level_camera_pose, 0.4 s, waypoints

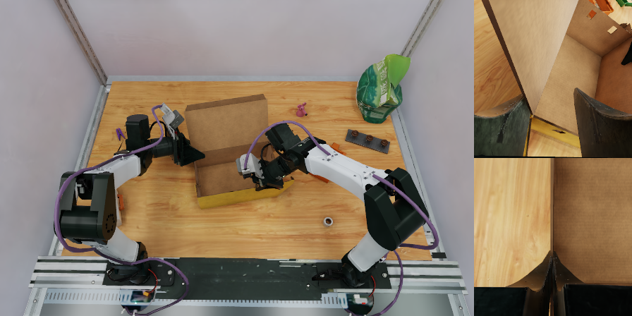R 53 867 395, -66 74 -12, -18 0 98, 2. L -130 833 507, 90 27 35, 44 -42 -80, 44. Camera 956, -1 87 50, 100 1 0
R513717349434574488482500598002 L468708377590527535544458420044

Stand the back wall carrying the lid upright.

R513717349434574488482500598000 L468707380589527536544459420044
